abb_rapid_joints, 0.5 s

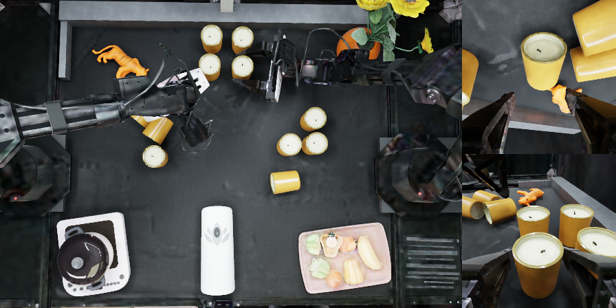R joints -45 30 36 135 55 -160, 258 -32 43, 14 95 -27, 99 -15 -1, 54. L joints 18 17 13 22 67 68, 192 127 80, 31 20 -93, -53 85 1, 54. Camera -9 6 856, 7 -3 -100, 0 -100 3
T_ROB_R: MoveAbsJ [-45.1,30.3,35.6,135.1,55.2,-159.5], vmax, fine, tool0;
T_ROB_R: g_MoveTo 53.9;
T_ROB_L: MoveAbsJ [18.0,16.9,12.6,22.1,67.5,68.3], vmax, fine, tool0;
T_ROB_L: g_MoveTo 53.8;

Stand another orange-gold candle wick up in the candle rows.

T_ROB_R: MoveAbsJ [-47.2,24.7,39.4,131.8,54.7,-157.1], vmax, fine, tool0;
T_ROB_R: g_MoveTo 55.2;
T_ROB_L: MoveAbsJ [18.0,18.3,13.3,22.5,65.4,67.3], vmax, fine, tool0;
T_ROB_L: g_MoveTo 55.2;
